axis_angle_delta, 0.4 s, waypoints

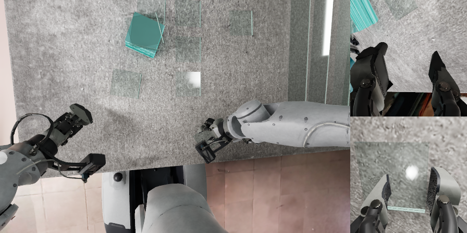R 195 -135 15, -32 25 -91, 81 58 -13, 46. L 289 271 165, 41 -41 -82, -57 58 -57, 47. Camera 347 132 711, -11 -21 -97, -1 -98 21

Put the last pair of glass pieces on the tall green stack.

right position: -3.5 -1.8 0.0; rotation: -0.01 0.04 -1.00 12.7; gripper: 4.7
left position: 0.0 0.0 0.0; gripper: 4.7
